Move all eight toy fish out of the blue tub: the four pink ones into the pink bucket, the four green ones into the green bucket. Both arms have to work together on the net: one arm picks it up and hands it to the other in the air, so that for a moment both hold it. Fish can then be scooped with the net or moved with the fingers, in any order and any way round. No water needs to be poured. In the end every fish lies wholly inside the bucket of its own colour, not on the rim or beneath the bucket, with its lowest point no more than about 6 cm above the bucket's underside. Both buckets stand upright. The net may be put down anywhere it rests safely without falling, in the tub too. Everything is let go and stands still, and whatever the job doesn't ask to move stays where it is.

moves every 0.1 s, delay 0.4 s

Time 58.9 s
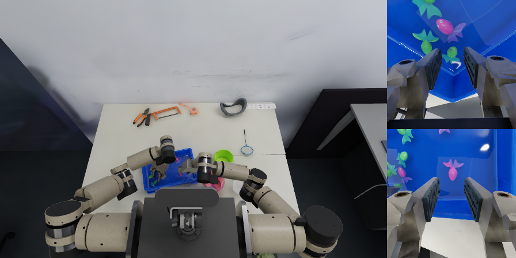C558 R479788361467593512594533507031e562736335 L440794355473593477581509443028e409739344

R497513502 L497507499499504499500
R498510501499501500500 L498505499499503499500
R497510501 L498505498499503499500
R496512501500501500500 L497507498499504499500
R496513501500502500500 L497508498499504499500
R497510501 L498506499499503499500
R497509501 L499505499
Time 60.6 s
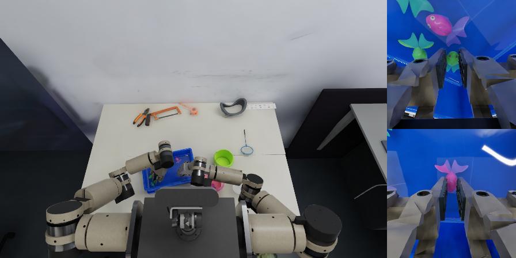C558 R474802363467593512594533504011e559740331 L437802353473593477575506434014e405744342

R505487498 L507486504
R516474495499500497500 L516479506502495496490
R526463493498500494500 L523475507504491492490
R531461492498500493500 L528473508504490490490
R533464491498500493500 L531473508504490490490
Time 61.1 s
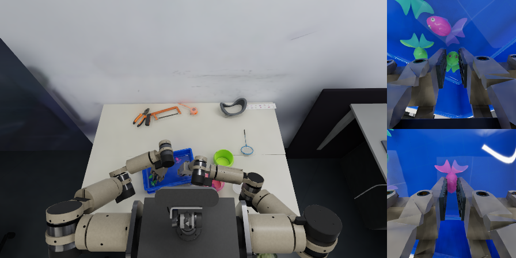C558 R475800363467594512594533504011e560739332 L438800354473593477575505434014e407743342

R535468491498500493500 L534473508505490491490e504481509
R538469490498499492500 L537472509505490490490e503478510
R521482495499499496500 L519484506503495495490
R502496500e498503498 L503497501
Re497505497
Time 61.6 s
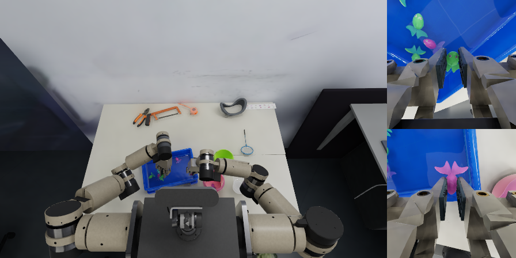C558 R491782358479597508598521502011e563732338 L453786357492598480585497448014e410738344

hold
hold
hold
hold
hold
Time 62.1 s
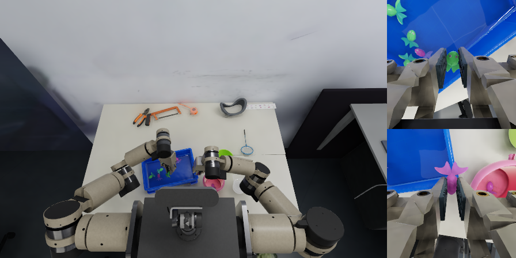C558 R498776356483598507599516503011e565730340 L460781359499599483588493453014e411733346

R513505496499500497500e504505500
R543514488496501491500e513515499
R562518482494501487500e520521498
R550513485495500489500e516517498
R520505494498500496500e506507499
R503501499
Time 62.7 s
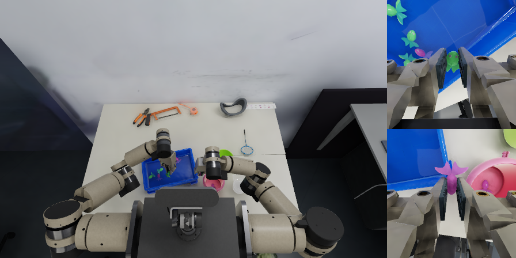C558 R504778354488599505599512503011e566731340 L460781359499599484588493453014e411733346

hold
hold
hold
R500505501 L505503501500494497490
R500509501 L510507502501488495490
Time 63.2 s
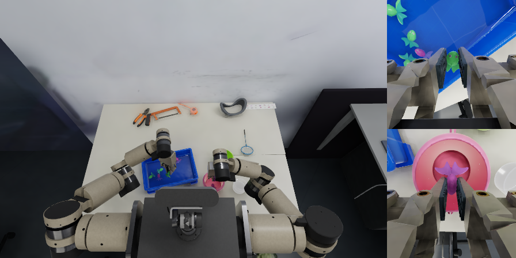C558 R520782350500600500600500503011e572737339 L460781359499599484588493453014e411733346

R500506500 L506506501500492497490
R500506500 L506506501500492497490e492504501
R500510500 L510508502501488495490e490509499
R500507500 L505505501501493497490
R500506500 L505505501500492497490
R500509500500501499500 L509508502500487495490
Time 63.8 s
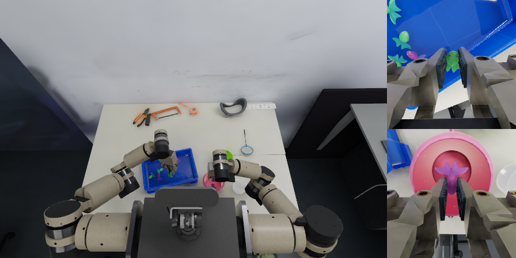C558 R519785350499600500600501502011e572739339 L463783360507599485593488465014e410736345

R501511500 L509510501501487495490
R500511500 L508510501501487495490
R500511500 L508511501500486494490
R500511500 L508511501500486494490
R501511500 L507511500501487495490
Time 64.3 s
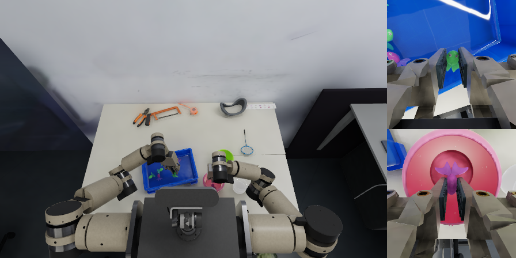C558 R519789350500600500600500501011e573741338 L467787361518598489597481485014e406742343

R501511500 L506511500501487495490
R500512500e500509494 L505512500501486494490
R500512500e500508494 L504512500501486494490
R500511499 L503512499500493497490
R501511500 L504513498
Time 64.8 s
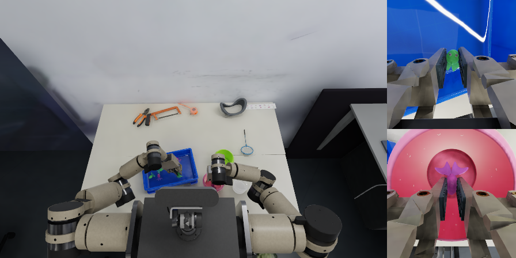C558 R519795350500600500600500501011e574743336 L471792362529596496595471508014e403751337

R500506500500500500510 L502507500500501500515
R500501500500500500510 L500501500500501500515
R500500500500500500508 L500500500500500500512e504501497
Le504501497
hold
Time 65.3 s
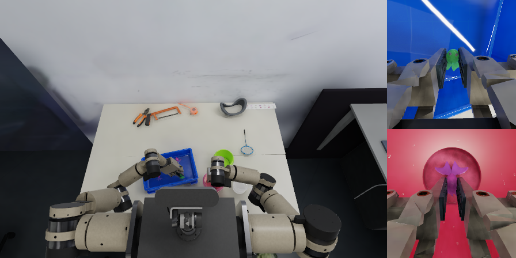C558 R519801350500600500600500501012e575747334 L474798362536593503590464524015e401759330

hold
hold
R500493500 L497494500
R500486500 L494487500
R495473501504495503512 L489482499502506502500
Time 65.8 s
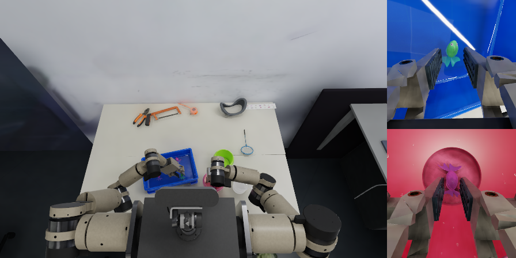C558 R519801350500600500600500501019e575747334 L474799362536593502590464524027e401759330

R492462502509491506512 L485479499505511505500
R486461504510490507508 L482477500506513506500
R482462505510490507500 L479477499506513505500
R477466505510490506500 L477478499506513505500e498490509
R471469506510489506500 L476477498506513506500e497488510
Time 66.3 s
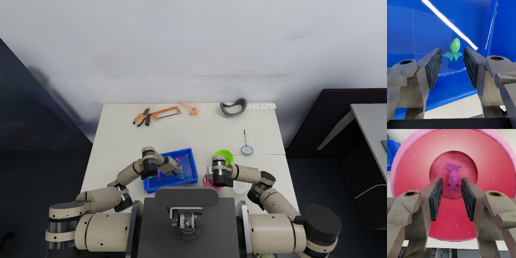C558 R518792351497600505600503506026e574744336 L470793362534594502593466517028e401757332

R483484504506494503500 L488487499503507502500
R497497501e495503497 L498497501
Re497505496
hold
hold
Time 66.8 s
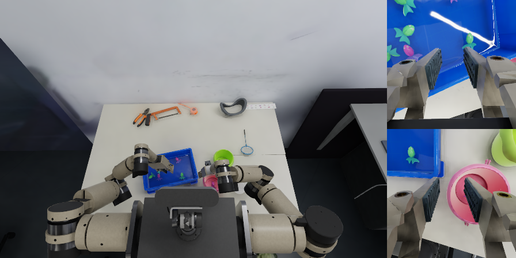C558 R508775353484597520596511525031e570737339 L459781360525597505597475493028e399750339

hold
L498501500501501501500e500501500
L495504500502504503500e500502499
L491507500503509504500e500504497
L487509500505513506500e499506496
L483511500506516508500e498507495
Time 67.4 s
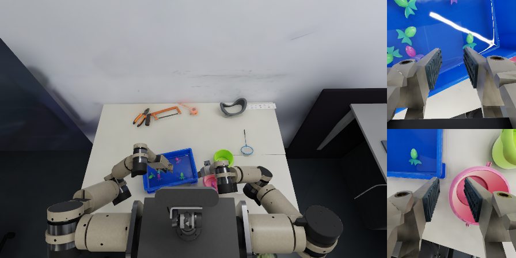C558 R507774353483596521596511526031e569737338 L459781361525597505596475491028e399750339

L481512499506519509500e498508494
L479513499505521510500e498509493
L478512498505522510500e498509493
L478511497504523511500e498509492
L478511497503522511500e499508493
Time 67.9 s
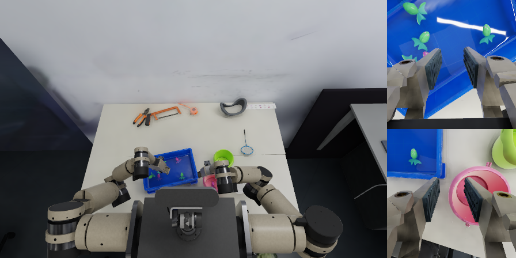C558 R507774353483596521596511526031e569737338 L453784361517598509594486470028e398752338

L479509497503521511500e498508492
L481508496502520510500e498507493
L484506496501517508500e498506494
L486505496500514507500e499505495
L491504497500510506500e500504496
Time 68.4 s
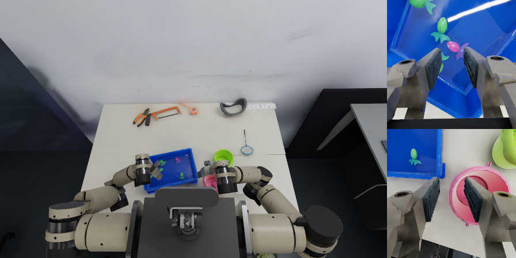C558 R507774353483596521596511526031e569737338 L441791360502599514573508433028e397757334

L495502499500506503500e501502498
Le500501499
hold
hold
hold
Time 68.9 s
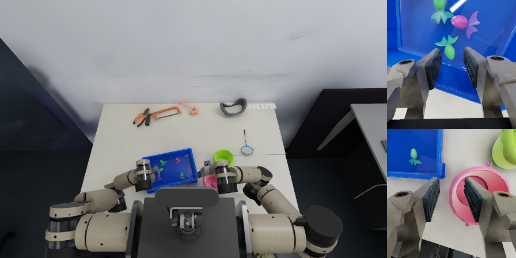C558 R507774353483596521596511526031e569737338 L432794358491598517547519414028e397760331

hold
R493502500499501501500e498499500
R477508501499505503500e492496498
R461515504500509504500e485493496
R452519509501510505500e480490495
R452519512502511506500e480490494
R461515513503509505500e482492494
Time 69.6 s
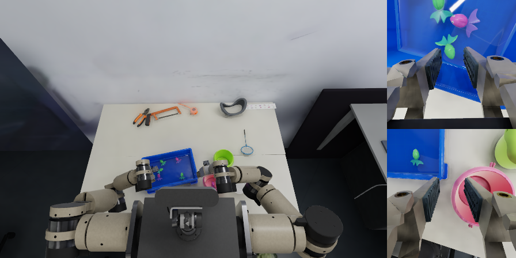C558 R503775354482596521596513524031e568737338 L432794358491598517546519413028e396760330

R477509510503506503500e489495496
R492503503e496498498
hold
hold
hold
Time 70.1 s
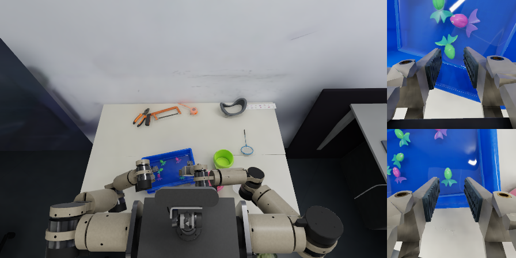C558 R481784359477593527597522508031e559733335 L432794358491598517546519413028e396760330

hold
R498506502 L500502500501499500500
R497511504 L499505501502499500500
R497512503 L499506501503499499500
R497513503 L499505501503499499500
R498509503e497508493 L500504500
R498509503499499499500e496509492 L500504500501499500500e504507490
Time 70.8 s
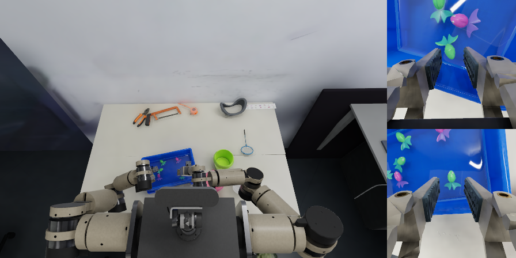C558 R479786360477593528597523506031e558733334 L432794359491598518546520414028e396761330

R497512502 L500505501502499499500e504510487
R497513503 L500506500503499499500
R497513503 L499506500503499499500
R498509502 L500504500
R498509502 L500504500
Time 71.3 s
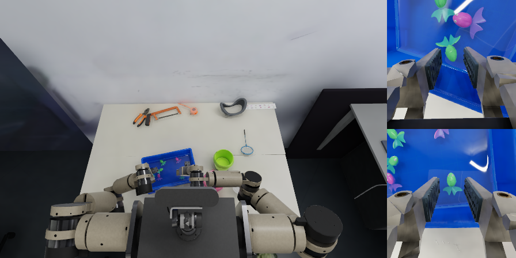C558 R478792362477593528597522507031e556736332 L431797359491597522548524415028e395764327

R497511503 L500505501e506505490
R497512504 L500505502e509507487
R497513504 L500506500
R499509503 L500504500
R500503501500500500477 L500501500500500500479
